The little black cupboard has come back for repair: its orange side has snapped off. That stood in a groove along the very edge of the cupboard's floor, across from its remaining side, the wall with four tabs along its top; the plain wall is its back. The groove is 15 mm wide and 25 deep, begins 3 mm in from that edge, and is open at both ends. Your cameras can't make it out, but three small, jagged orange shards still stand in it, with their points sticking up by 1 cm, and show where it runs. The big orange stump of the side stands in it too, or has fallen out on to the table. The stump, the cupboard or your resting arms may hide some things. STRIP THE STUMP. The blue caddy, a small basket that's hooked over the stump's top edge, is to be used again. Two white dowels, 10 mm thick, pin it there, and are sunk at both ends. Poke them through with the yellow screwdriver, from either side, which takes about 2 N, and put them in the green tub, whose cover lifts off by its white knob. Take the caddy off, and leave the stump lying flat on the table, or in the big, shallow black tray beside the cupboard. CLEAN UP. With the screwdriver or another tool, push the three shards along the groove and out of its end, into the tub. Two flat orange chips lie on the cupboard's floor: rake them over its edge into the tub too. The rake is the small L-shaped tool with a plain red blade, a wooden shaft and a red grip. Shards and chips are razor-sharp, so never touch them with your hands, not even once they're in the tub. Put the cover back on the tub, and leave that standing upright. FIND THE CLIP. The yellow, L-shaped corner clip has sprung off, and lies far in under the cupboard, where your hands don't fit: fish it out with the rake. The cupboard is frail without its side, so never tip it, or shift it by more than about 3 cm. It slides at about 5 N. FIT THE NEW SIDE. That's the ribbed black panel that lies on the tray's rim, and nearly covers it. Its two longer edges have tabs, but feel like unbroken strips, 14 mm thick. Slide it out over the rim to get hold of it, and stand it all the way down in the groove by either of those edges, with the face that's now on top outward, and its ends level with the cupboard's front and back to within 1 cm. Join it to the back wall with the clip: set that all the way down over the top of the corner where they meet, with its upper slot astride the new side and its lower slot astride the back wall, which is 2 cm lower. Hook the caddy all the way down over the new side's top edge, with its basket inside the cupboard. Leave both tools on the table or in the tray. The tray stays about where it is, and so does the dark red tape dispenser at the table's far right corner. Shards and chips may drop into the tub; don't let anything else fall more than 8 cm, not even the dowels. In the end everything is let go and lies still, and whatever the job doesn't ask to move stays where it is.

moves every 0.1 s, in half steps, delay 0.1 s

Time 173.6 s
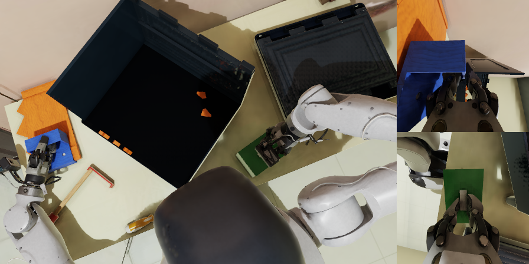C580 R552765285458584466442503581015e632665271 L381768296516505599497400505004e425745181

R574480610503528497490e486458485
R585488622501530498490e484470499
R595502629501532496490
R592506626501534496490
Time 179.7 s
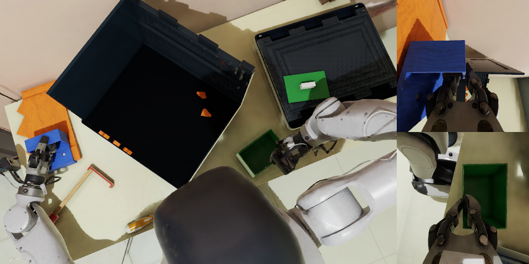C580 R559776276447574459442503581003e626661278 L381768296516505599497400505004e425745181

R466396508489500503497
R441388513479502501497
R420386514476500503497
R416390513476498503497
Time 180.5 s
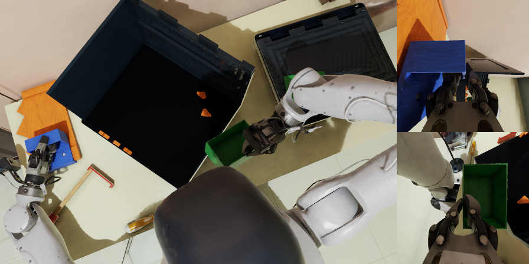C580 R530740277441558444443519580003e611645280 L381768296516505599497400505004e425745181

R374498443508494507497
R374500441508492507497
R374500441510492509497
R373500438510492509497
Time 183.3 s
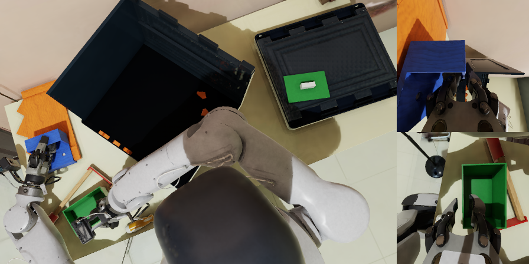C580 R422778231446574461444502583025e513681280 L381768296516505599497400505004e425745181

R499500496
hold
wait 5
R533470536496504507500 L500474500
R566440570493508515500 L500446500
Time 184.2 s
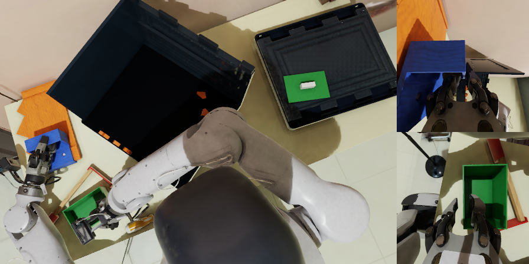C580 R423777230445574460444502582025e515680282 L381768296516506599497400506004e425745179

R581426600493512515500 L515424480501498503496
R583424600493510515500 L532422458500494500496
R581426600493512517500e617444567 L551434434496490499496
R581428600493512517500 L558438424496488499496
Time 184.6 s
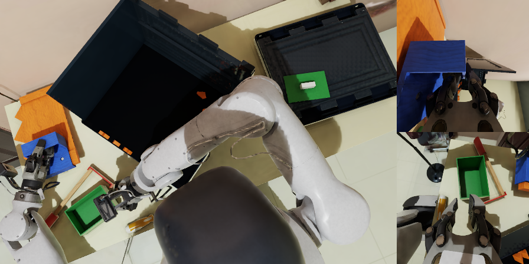C580 R438763246435565460448501585025e532668295 L385758290512509599495401510004e428745167

R576432590493512515500 L559448420496488499496
R570436583494510513500 L559458422496488499496e572498412
R560446570494508511500 L558474424494488498496e580498423
R551452565494510511500 L555482425495488496496
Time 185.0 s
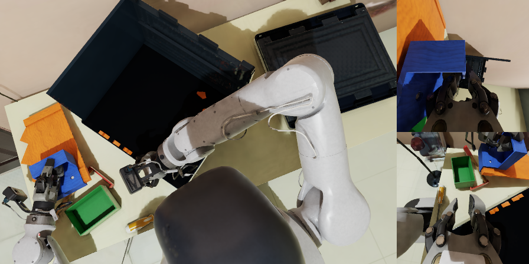C580 R452750262427556461453500588025e553660303 L396751275503515599492402515004e440744147

R543462550495508509500 L550486428495488496496
R535468541496506507500 L549488432496488499496
R524478529497504503500 L533496456496492499496
R516484522499504504500 L519506479497496497496
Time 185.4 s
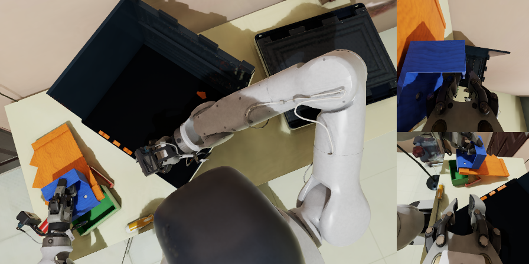C580 R460743271423551462456500590025e566657304 L405751261495521598488403520004e454741135

R509494511 L505510497
R505498504e501494496 L503512503499500497496
Re497494497 L502512507
L502506507501502498496
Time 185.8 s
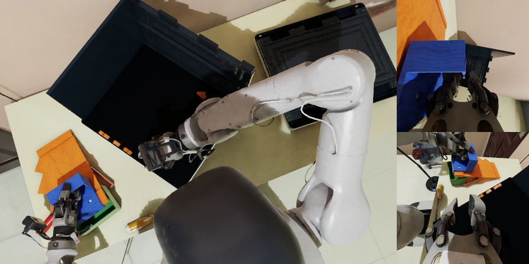C580 R461742273421550463457499590025e569656304 L406756259494524597485404523004e456740133

L502500507
L503492505
L503492505
L501492504
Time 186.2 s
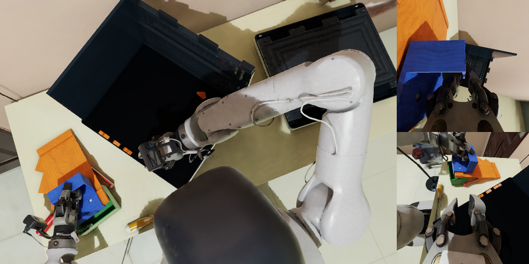C580 R461742273421550463457500590025e569656304 L406756259494524597485404523004e456740133

L503492505
L503492505
L503492503
L503492503
L503492505
L503492505
L503492503
L503492503
L503492503
L503492503
L503492505
L503492503
L501494503
L501494503
L501494503
L501494503
L501494503
L501496503
L501496503
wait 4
L500500500500500500522
L500500500500500500522
L500500500500500500517
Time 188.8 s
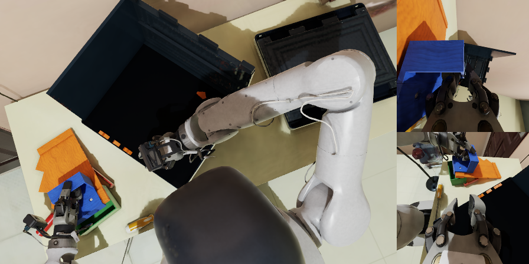C580 R461742273421550463457500590025e569656304 L406756260495524597485404523015e456740134

hold
hold
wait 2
L501492456
L503480411
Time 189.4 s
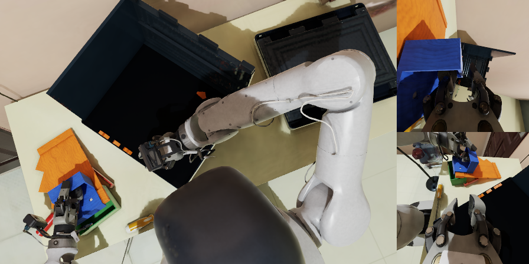C580 R461742273421550463457500590025e569656304 L407755259495523597485404522025e455739133

L527476442476514490525
L551474493452532478525
L564452523450544478516
L559452525452544478500
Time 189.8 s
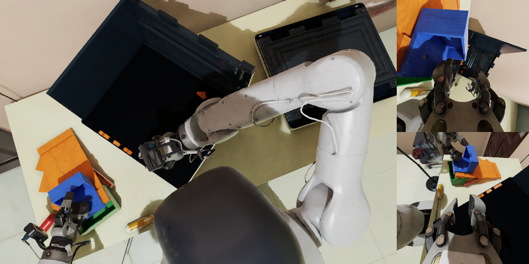C580 R461742273421550463457500590025e569656304 L414752250513544589478414546048e448730128

L560460521452540480500
L560468517450536480500
L561510488442518490500e363304540
L562548463433502499500e410324545
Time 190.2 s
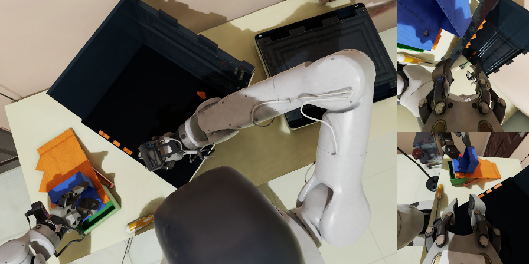C580 R461742273421550463457500590025e569656304 L427744254541565564480438576049e418712136

L578580439429490506500e442378549
L580592427429482513500e453410562
L578592422432480514500e454414584
L579592418432482514500e452406617
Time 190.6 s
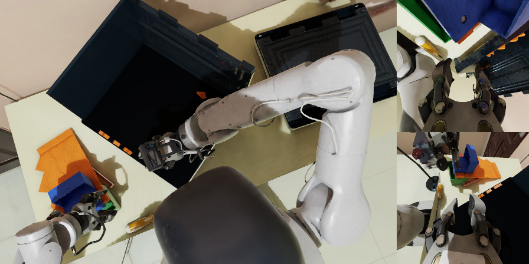C580 R461742273421550463457500590025e569656304 L438757246534587536472473592049e405688146

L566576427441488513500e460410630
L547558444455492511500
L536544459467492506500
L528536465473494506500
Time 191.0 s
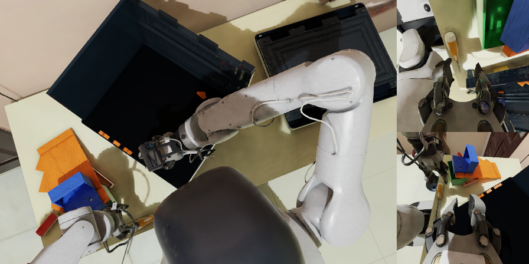C580 R461742273421550463457500590025e569656304 L450771234525597506462505592049e398673168

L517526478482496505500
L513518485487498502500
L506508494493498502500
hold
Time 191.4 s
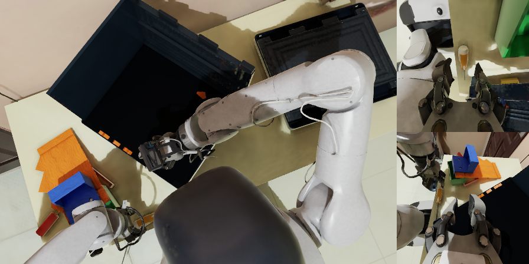C580 R461742273421550463457500590025e569656304 L453775230523597495458515590049e398670180

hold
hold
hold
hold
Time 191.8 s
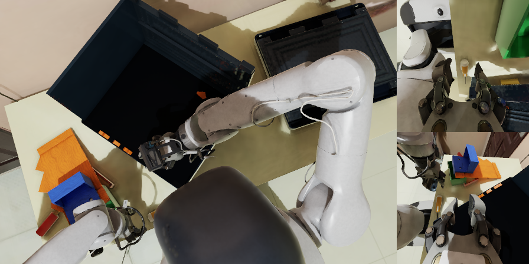C580 R461742273421550463457500590025e569656304 L453775230522597494458515590049e398669181

hold
L535502515502500501500
L569506533504498501500
L588506534504500501500
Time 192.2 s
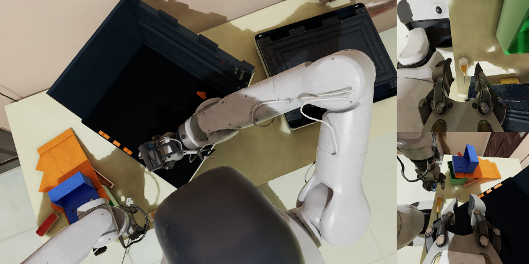C580 R461742273421550463457500590025e569656304 L457776233522598496456513589049e399669186

L588506534504500501500
L557522518
L523540505e500546532
L504548499e495550515
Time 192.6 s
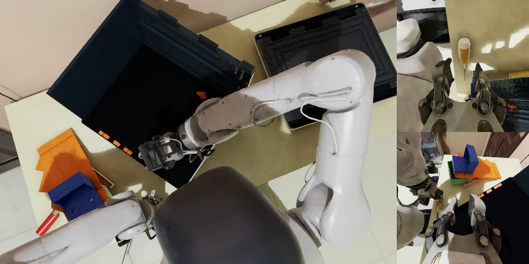C580 R461742273421550463457500590025e569656304 L471779238521598498456511589049e402671204

L505546497
L505536497
L501526496
L498514499500500500460
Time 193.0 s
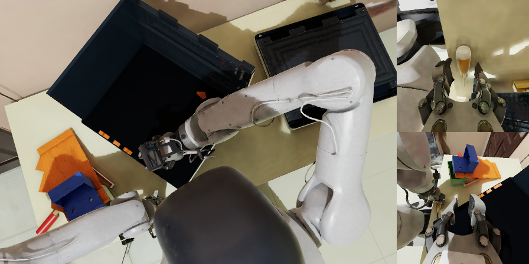C580 R461742273421550463457500590025e569656304 L472787238521598498456511589049e402678207

L498506499500500500460
L498502499500500500463
L498502499500500500475
L498502499500500500475
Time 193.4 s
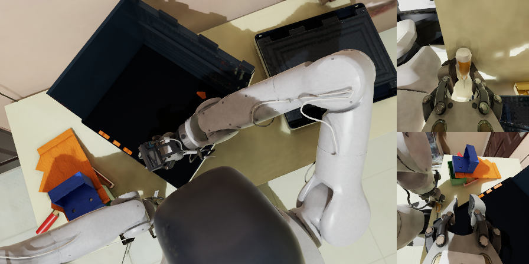C580 R461742273421550463457500590025e569656304 L472788238521598498456511589025e402678207

L498502499500500500475
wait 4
L472454497501508504490
L444406492502516507490
L412392512512534514490
L394402523517548520490
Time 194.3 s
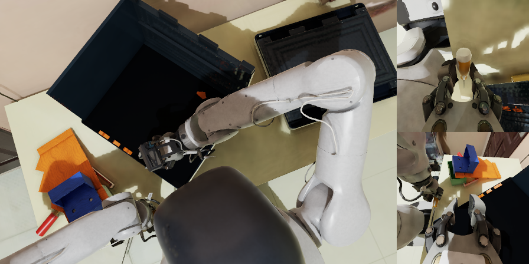C580 R461742273421550463457500590025e569656304 L464777236518598496466510594025e400671198

L384408528518552523490
L384408528516552522490
L387406531519552521490
L392404537524550518490
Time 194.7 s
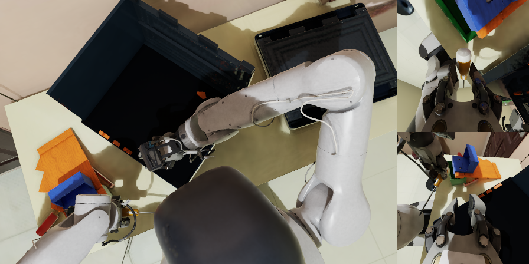C580 R461742273421550463457500590025e568656304 L442758239502600501506498600025e400663178

R478516464502502492506 L406400543533548515490
R459530426504504487506 L396386542538558519490e565420395
R456534402505498485500 L390370549548564520490e552474370
R460532407504498487500 L396362550553570519490e549502369
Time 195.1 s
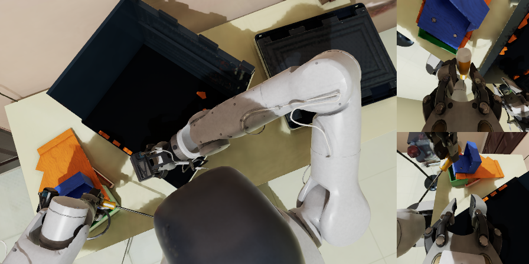C580 R456745265423555467461500592031e560656302 L430745248499598521534481592025e407653164

R463526425506500489500 L416378538557572525490e544526369
R469522433505500491500 L433400525559572532490e546536376
R475518448502500492500 L460430512559564534490e549530392
R481514456502500494500 L483454507553554530490e552514418
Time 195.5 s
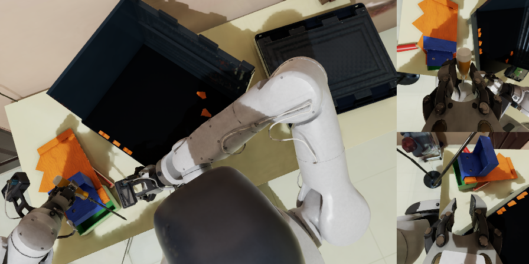C580 R449750252427562470462500592031e546656298 L418727256501584554571461559025e414654146

R486510472e468498481 L494468506549544524490
R490506480501500496500e478496484 L491472508547540524490
R494504492 L491478508545538523490
R495498496 L491478510546538521490
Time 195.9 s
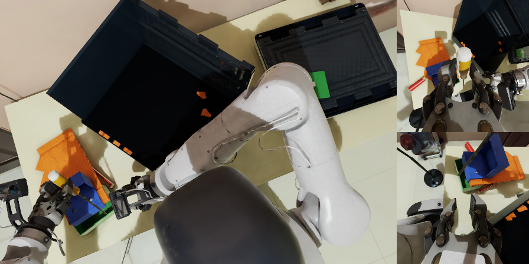C580 R447752246429564471462500593031e541657296 L417719259512560579592463514025e421656135

L491480508544536520490
L491484508540534519490
L492508504525522512490
L491530501513510504490
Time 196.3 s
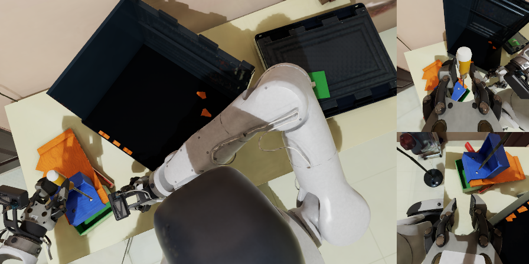C580 R447752246429565471462500593031e540657295 L416716260528536589595479479025e419661134

L499532497506504500490
L499528497
L499514497
L498506499
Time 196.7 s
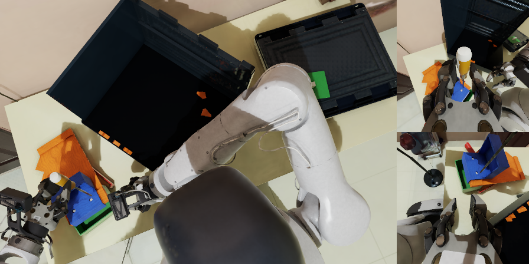C580 R447752246429565471462500593031e540657295 L416721260530534589595480476025e417664135

hold
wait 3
L491502495
L484506491
L485508489
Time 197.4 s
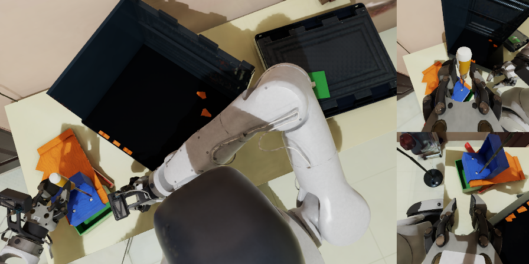C580 R447752246429565471462500593031e540657295 L415722259530533589595480476025e416664135

L490506493
L495502496
hold
hold
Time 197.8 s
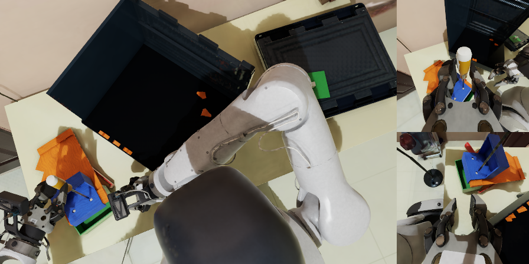C580 R447752246429565471462500593031e540657295 L413723258529534589595480476025e417664135

hold
L501502496
L504504495
L504510495
L505514497
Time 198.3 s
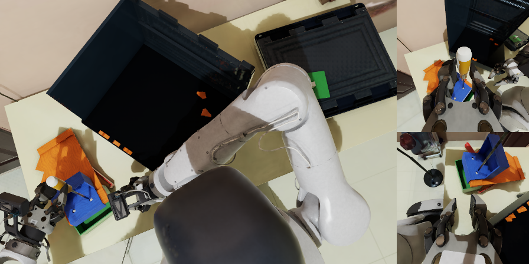C580 R447752246429565471462500593031e540657295 L413723257529534590595480476025e417664135

L503512499
L503512497
L503512497
L503512499
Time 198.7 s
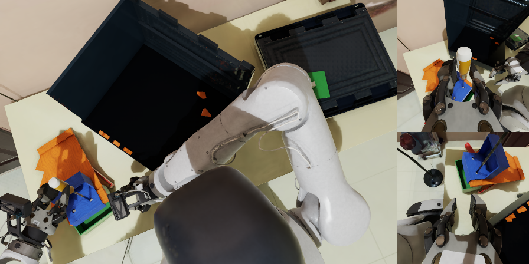C580 R447752246429565471462500593031e540657295 L414726257529533590595480476025e416664135

L503514497
L503514497
L503514497
L503514499
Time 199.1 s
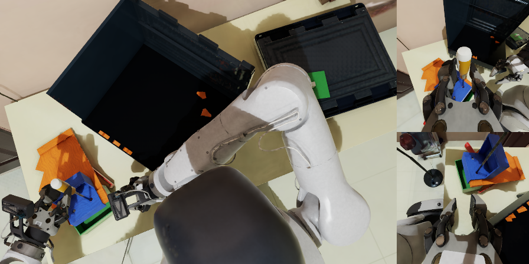C580 R447752246429565471462500593031e540657295 L414728256529534590595480476025e416665136

L503514499
L503510499
L503512497
L503514497
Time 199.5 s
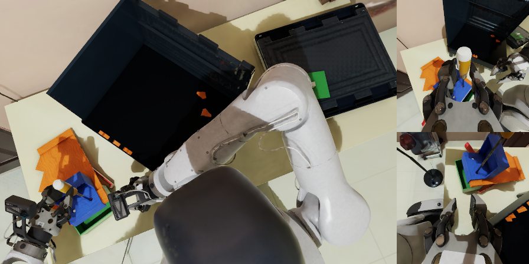C580 R447752246429565471462500593031e540657295 L415730256529534589595480476025e415665136

L503512499
L503512499
L501512498
L501512496
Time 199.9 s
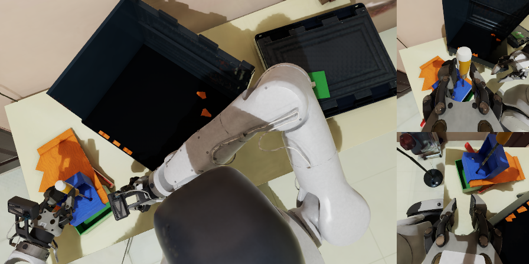C580 R447752246429565471462500593031e540657295 L415732255529534589595480476025e415666136

L501506498
hold
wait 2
L498472508
L493442515
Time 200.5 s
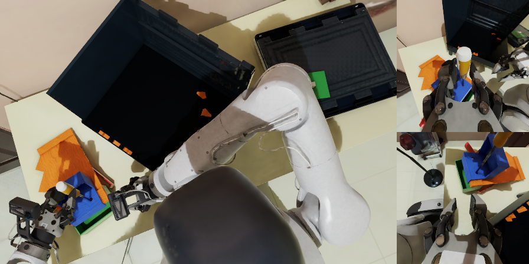C580 R447752246429565471462500593031e540657295 L415733255529534589595479477025e415666136

L489422520
L490422518
L494448513
L496472507
